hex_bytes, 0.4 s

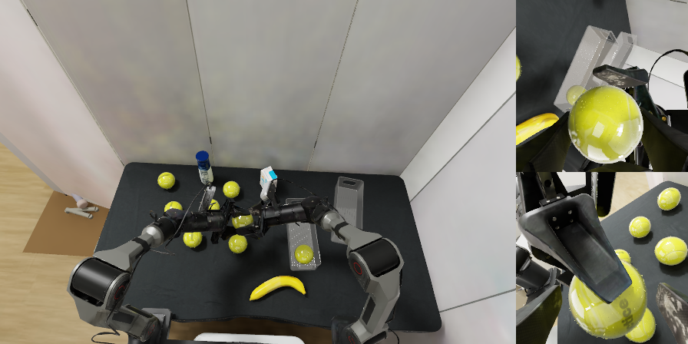R -24 868 388, -92 40 0, 20 47 86, 91. L -30 864 388, 83 50 25, 34 -81 48, 64. Camera 1060, 2 83 55, 100 -2 0

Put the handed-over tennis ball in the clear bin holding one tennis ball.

803801805800800800147800800800800800800829
